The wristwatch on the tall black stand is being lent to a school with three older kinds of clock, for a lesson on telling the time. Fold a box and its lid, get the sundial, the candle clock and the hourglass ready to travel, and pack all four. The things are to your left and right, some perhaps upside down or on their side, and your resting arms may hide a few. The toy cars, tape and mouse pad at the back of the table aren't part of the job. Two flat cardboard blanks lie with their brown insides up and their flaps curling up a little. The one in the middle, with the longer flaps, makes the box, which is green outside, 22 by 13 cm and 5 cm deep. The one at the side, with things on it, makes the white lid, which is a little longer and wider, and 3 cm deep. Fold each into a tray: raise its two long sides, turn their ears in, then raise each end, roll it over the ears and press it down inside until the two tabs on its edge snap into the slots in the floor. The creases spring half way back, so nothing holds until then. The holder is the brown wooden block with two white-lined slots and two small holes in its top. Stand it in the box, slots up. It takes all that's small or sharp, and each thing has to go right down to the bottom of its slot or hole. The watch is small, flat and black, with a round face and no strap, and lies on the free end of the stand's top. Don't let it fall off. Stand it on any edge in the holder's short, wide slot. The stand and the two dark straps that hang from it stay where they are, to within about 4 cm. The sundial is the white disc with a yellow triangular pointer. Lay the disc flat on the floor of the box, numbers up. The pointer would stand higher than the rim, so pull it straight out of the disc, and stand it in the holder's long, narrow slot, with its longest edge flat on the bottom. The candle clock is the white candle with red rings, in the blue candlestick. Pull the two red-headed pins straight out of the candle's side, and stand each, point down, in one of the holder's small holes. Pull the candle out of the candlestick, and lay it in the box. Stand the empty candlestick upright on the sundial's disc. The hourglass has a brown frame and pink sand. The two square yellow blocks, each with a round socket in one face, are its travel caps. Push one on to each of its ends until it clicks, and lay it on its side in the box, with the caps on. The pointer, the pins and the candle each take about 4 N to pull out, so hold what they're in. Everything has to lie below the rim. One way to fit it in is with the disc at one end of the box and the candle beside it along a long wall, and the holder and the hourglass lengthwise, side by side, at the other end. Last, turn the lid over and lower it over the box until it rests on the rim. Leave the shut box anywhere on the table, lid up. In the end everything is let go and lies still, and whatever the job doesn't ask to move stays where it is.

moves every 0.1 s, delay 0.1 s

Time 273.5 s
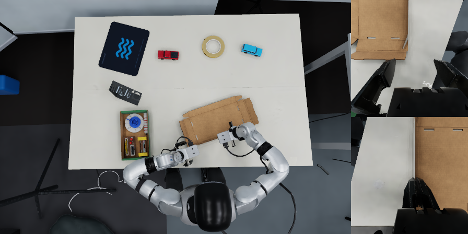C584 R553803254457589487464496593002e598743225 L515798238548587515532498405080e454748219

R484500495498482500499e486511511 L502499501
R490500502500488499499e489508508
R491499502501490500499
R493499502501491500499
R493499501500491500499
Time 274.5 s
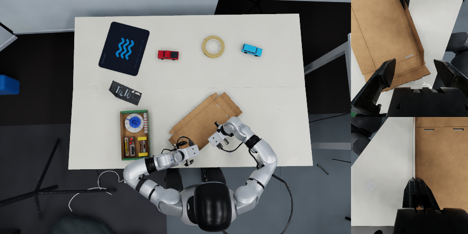C584 R544803252463589472435498576002e589748232 L515797238548586515532499405080e454748219

hold
R500499502
R500499502
R500499502
R500499502
R500500502
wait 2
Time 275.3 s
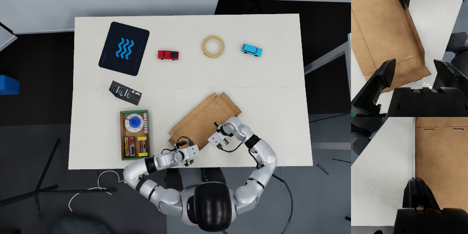C584 R543803252464589472435498576002e589748232 L515797238549586515532499405080e454748219

hold
hold
L501509499501500501500
L501519498501499502500
L499521503
L497517508
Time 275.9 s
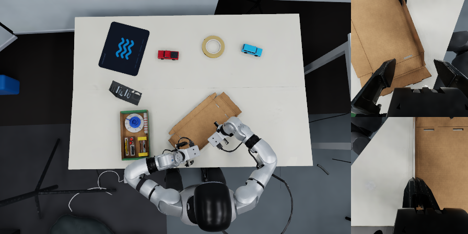C584 R543803252464589472434497575002e589748232 L516801237548587515532499405080e455750219

L495510514
L494505516
L493502518
L492501519
L483492515501498501500
